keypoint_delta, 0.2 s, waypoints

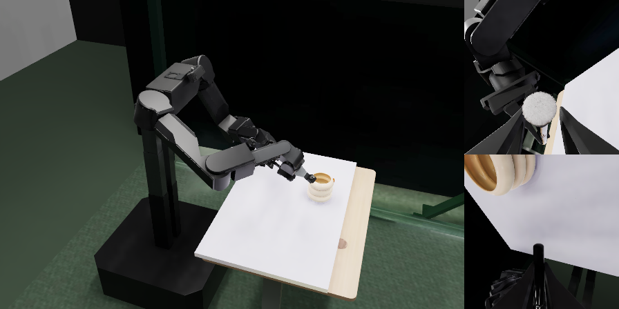R 228 1068 1425, 3 82 57, -58 48 -66, 10. L 167 1035 1452, 13 -8 -99, -55 83 -14, 38. Base. Camera 1242, 0 56 83, 100 0 0

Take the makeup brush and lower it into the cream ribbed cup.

R500500500494505493506495507 L500500500520469505479531495
